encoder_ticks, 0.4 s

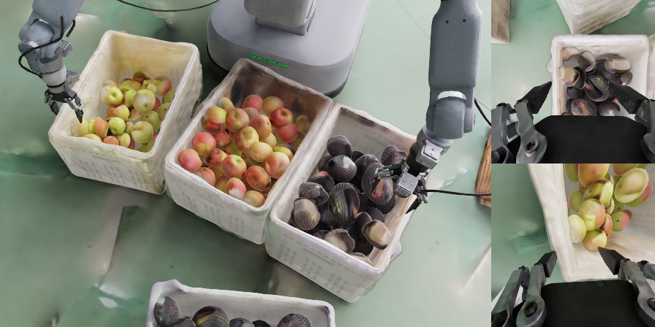R joints -136 -59 21 60 -38 26 30, 547 -502 271, 17 9 -98, -5 100 8, 77. L joints 111 53 -20 -75 -128 21 30, 563 485 401, 34 -12 -93, -20 -98 6, 101. Camera 1193 262 1496, -48 -13 -86, -33 94 4
503,1380,2292,2731,1617,2347,2390,77,3312,2656,1825,1193,592,2289,2386,101

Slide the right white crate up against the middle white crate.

495,1372,2282,2717,1632,2339,2408,73,3312,2656,1825,1193,592,2289,2386,101
